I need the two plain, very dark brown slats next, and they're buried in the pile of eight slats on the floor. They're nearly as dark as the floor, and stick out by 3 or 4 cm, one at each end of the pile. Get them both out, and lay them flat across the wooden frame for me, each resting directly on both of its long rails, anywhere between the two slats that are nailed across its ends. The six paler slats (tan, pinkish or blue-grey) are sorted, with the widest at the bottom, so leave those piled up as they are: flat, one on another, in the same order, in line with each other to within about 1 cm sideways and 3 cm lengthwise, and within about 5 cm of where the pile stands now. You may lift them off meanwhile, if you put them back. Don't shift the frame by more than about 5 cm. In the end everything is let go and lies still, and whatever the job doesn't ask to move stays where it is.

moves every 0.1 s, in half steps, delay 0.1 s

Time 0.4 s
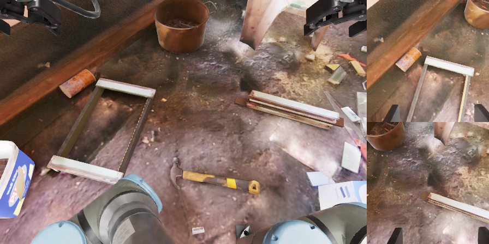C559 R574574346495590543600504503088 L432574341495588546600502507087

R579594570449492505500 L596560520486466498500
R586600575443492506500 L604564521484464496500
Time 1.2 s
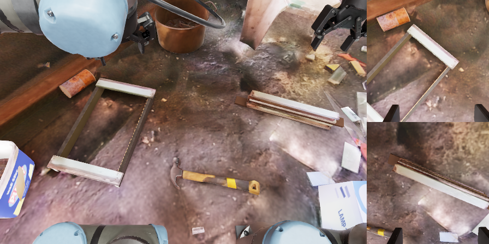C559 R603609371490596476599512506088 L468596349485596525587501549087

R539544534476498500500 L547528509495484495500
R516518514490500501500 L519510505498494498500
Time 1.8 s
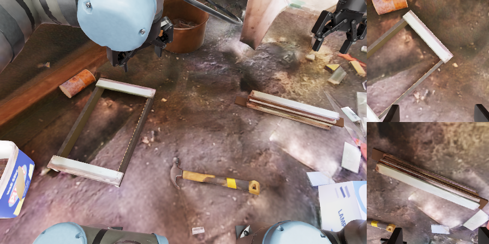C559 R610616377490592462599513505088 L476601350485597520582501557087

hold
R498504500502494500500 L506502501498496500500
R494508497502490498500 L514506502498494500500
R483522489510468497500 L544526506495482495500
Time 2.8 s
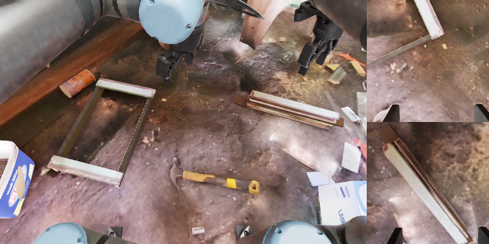C559 R601630371506598481577507564088 L501615354490599507559501581087

R453558473524420516500 L617568517492456483500
R460546480518436515500 L593554514496464487500
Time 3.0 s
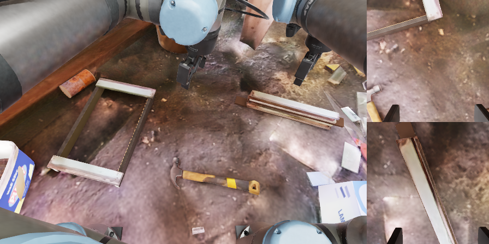C559 R596636369506599491558504582088 L512622356494600503546500589087

R468534483514450512500 L571542510496472489500
R483516493507474507500 L538522506497486495500
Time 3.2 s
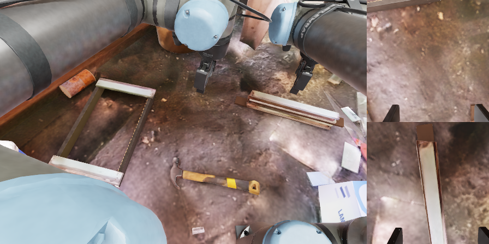C559 R593640367502600497540502592088 L520626357498600501536500593087

R490508497504486503500 L520512503498494498500
hold
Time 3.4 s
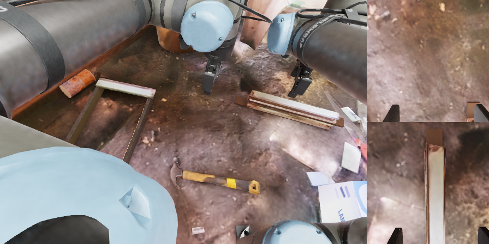C559 R591642366500600500532500595088 L523628357500600500532501595087

hold
hold
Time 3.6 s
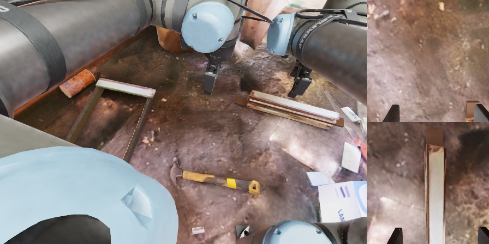C559 R591642366500600500532500595088 L524629357500600500532500595087

hold
R504502499
R508508497
R525536492500502500475
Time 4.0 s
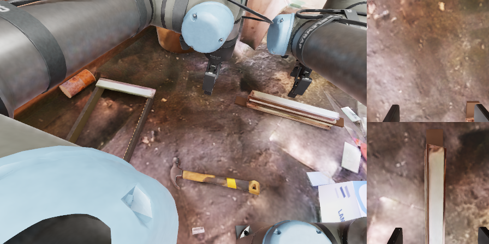C559 R591642366500600500531500595088 L524629357500600500532500595087

R540560488500502500475
R549586483498502500477
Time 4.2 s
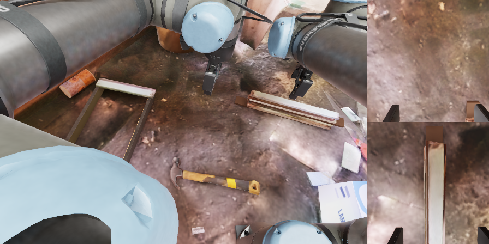C559 R594645366500600500532500595079 L524629357500600500532500595087

R549592483500500500492
R537582485
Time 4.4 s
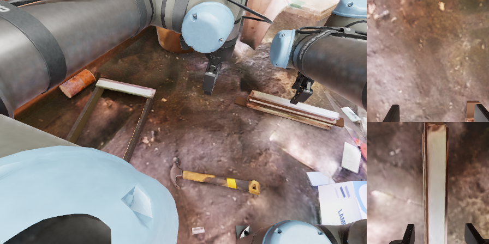C559 R597650365500600500532500595062 L524629357500600500532500595087

R522562491
R507538497
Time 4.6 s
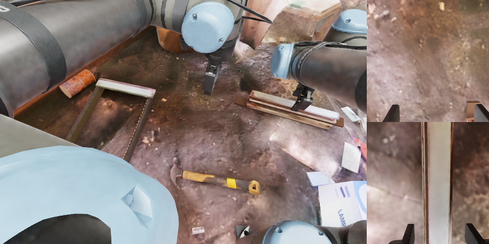C559 R601660363500600501532499595063 L524629357500600500532500595087

R502526498
R502514498
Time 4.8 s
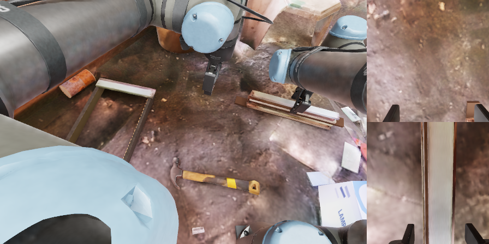C559 R602663363500600501532499595063 L524629357500600500532500595087

R500510498
R500506498498500502461
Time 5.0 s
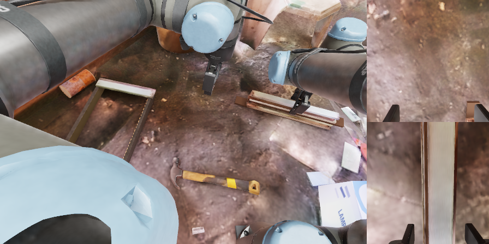C559 R602664363500600501532499595063 L524629357500600500532500595087

R500504498498500502461
R500502498498500500463
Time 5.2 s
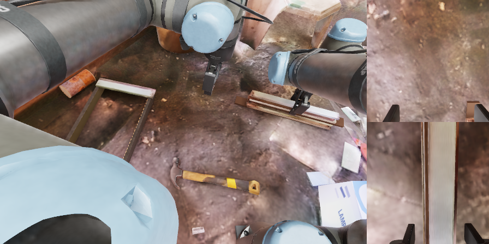C559 R602664363500600500532500595054 L524629357500600500532500595087

R502500500500500500478
R502500500500500500489
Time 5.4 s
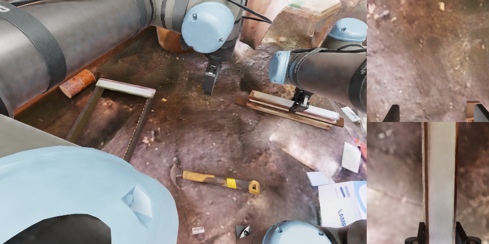C559 R602664363500600500532500595036 L524629357500600500532500595087

R500500500500500500489
R500500500500500500489
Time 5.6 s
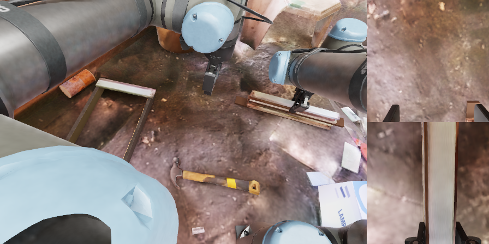C559 R602664363500600500532500595036 L524629357500600500532500595087

hold
hold
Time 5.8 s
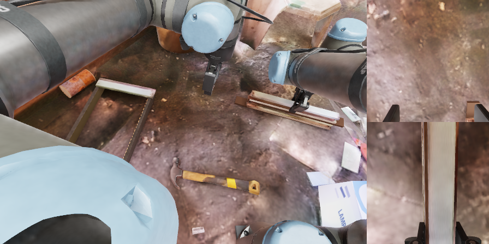C559 R602664363500600500532500595036 L524629357500600500532500595087

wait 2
R500496500
R500490500
R500464500
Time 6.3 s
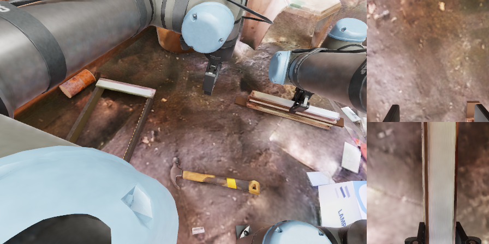C559 R602664362500600499532501595036 L524629357500600500532500595087

R500440502
R501416496 L508500501
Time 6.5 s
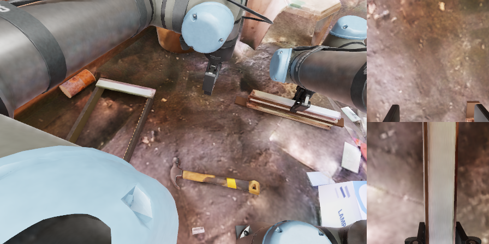C559 R602663362500600499532501595036 L524629357500600500532500595087

R500410486 L516502502
R501424452 L554510506
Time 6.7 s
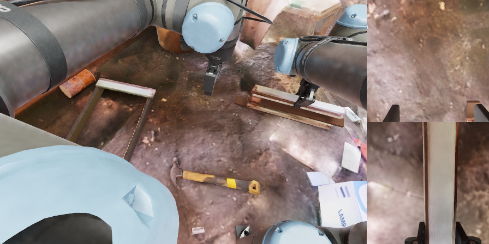C559 R602654362500600499532501595036 L524629357500600500532500595087

R501444423 L586516509
R500472387 L625524514
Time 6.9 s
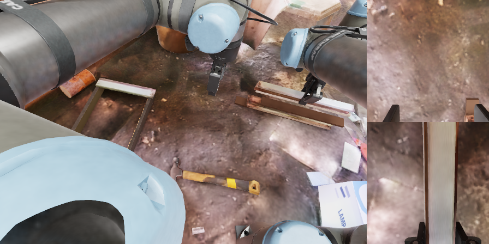C559 R602647357500600499532501595036 L529630358499600500532501595087

R500486373 L639526516
R502498363 L649530516
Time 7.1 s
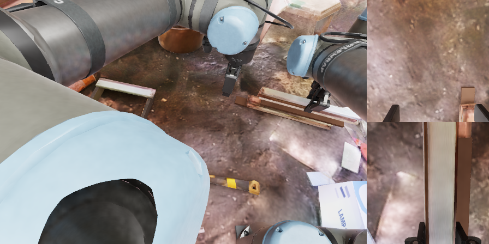C559 R602645347500600500532500595036 L541632359499600500532501595087

R504498363 L649530516
R503498383 L649530516
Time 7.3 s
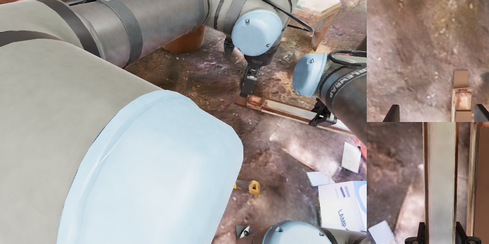C559 R602644334500600500532501595036 L554635360499600500532500595087

R501498399 L649530516
R501500439 L648530514
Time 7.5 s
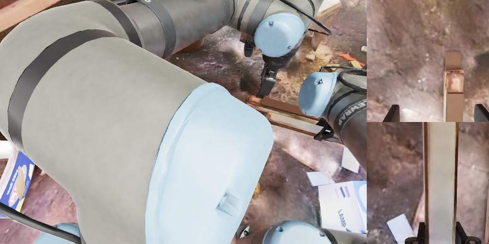C559 R603644324500600500532500595036 L568638362499600500532500595087

R501500466 L644530513
R501500492 L616524511
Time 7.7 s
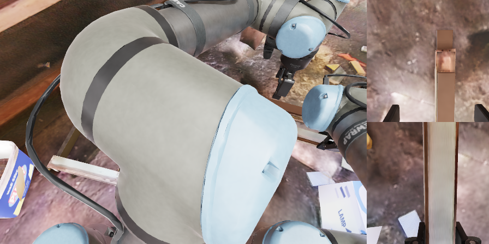C559 R603644318500600500532500595036 L581641363499600500532500595087

R501500496 L588518509
L544508504
